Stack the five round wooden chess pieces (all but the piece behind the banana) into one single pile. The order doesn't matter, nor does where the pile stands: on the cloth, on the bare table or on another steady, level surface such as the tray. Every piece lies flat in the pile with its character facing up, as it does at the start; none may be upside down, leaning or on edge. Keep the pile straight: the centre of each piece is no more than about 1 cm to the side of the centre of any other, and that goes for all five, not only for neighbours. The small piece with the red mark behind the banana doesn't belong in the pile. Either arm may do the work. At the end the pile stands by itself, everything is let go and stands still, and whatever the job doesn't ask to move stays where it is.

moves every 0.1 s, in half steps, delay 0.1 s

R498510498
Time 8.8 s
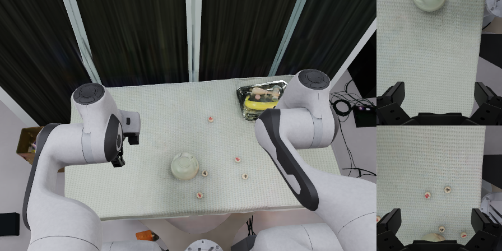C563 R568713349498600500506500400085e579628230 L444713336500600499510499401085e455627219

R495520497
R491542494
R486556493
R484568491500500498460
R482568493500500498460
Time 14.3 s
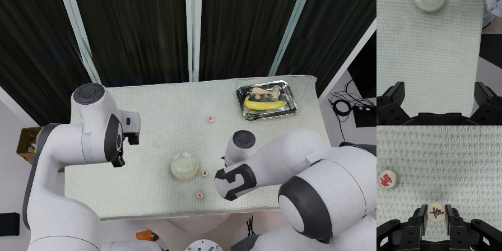C563 R538779340500600500502500400022e566623284 L444713336500600499510499401085e455627219

R429502502
R456502503
R464502505498502500490
R466502503
R457502500500502500490
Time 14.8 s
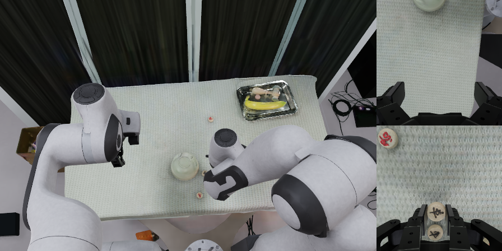C563 R525778341500600500500500400022e563624288 L444713336500600499510499401085e455627219

R465502501
R480500502
R484502503498502500490
R484504499
R484504499
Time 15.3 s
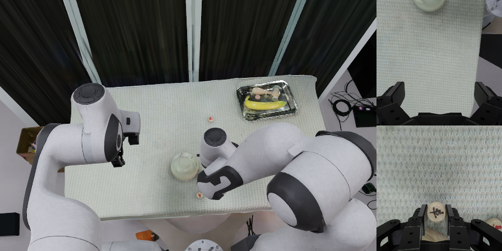C563 R518779341500600500499500400022e561625290 L444713336500600499510499401085e455627219

R484504499500502500490
R484504501
R484504501
R490502502
hold
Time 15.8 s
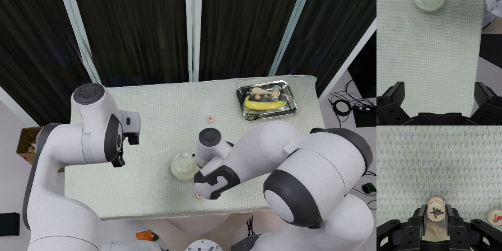C563 R514779341500600500498500400022e560626292 L444713336500600499510499401085e455627219

hold
hold
hold
hold
R502510500
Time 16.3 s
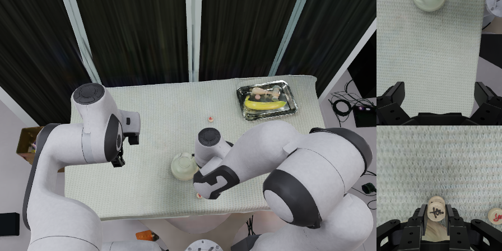C563 R514779341500600500498500400022e559626292 L444713336500600499510499401085e455627219

R502518500
R500518500
R498512500
R498504502502502500523
R498502500500502500523
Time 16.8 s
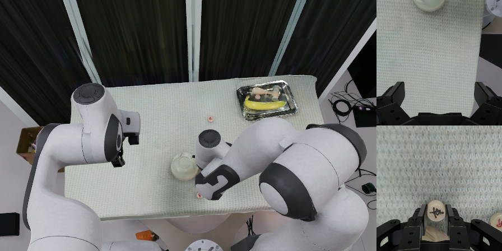C563 R514782341500600499498499400022e559627295 L444713336500600499510499401085e455627219

R498502500500500500523
R498500502500500500516
R498490500500500500508
R498480500
R497466486
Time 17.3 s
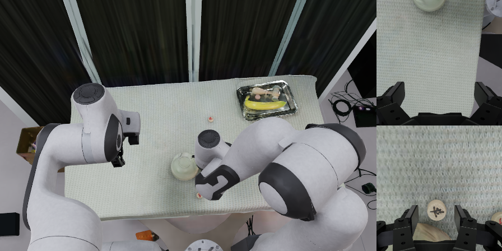C563 R514781341500600500497500400045e559627293 L444713336500600499510499401085e455627219

R497458474
R490474449
R486492438
R487506444
R490504459
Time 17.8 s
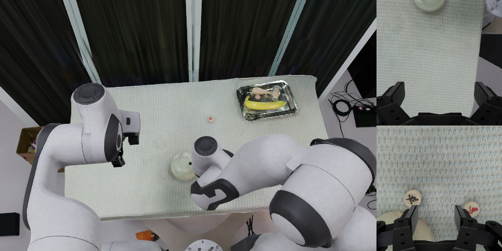C563 R511777331501600499498499400045e560623284 L444713336500600499510499401085e455627219

R494502469
R493504467
R494504471
R496500482
R496500489
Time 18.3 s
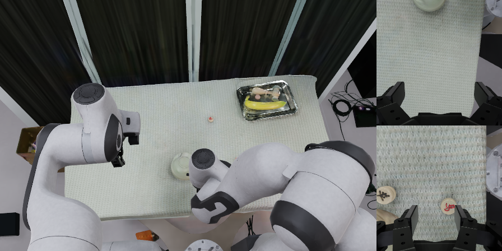C563 R510778322501600499498499400045e559623281 L444713336500600499510499401085e455627219

R496500489
R497502484
R497502484
R497502486
R496500489
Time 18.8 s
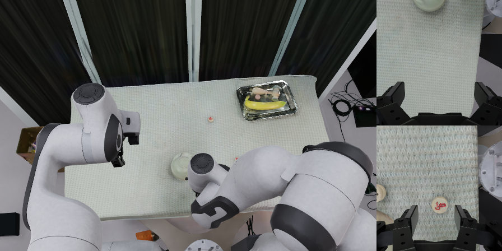C563 R509779319500600499498499400045e559623281 L444713336500600499510499401085e455627219

R499500494
hold
hold
hold
R500510502
R502522502
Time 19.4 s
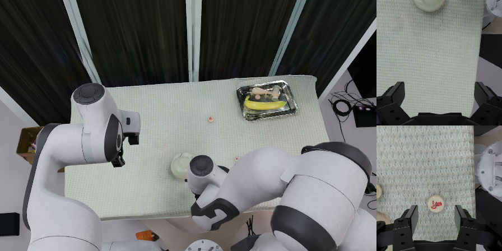C563 R508779318500600500497500400045e558623281 L444713336500600499510499401085e455627219

R500532502
R498530502
R496520503
R498512498
R498506500500500500460
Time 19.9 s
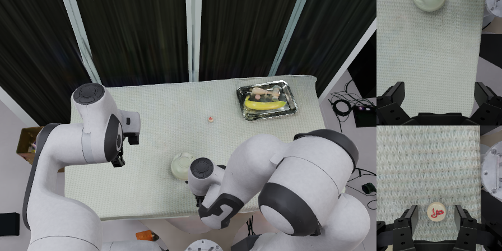C563 R509785318500600500497500400045e555626289 L444713336500600499510499401085e455627219

R498504500500500500460
R496502501500500500460
R498502500500500500466
R498500500500500500475
R498500500500500500478
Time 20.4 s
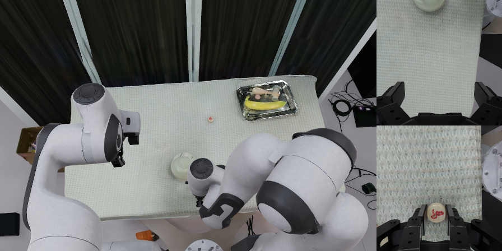C563 R509785318500600500497500400022e555626290 L444713336500600499510499401085e455627219

R498492500500500500478
R498482500500500500478
R505466513
R509460527
R514468548
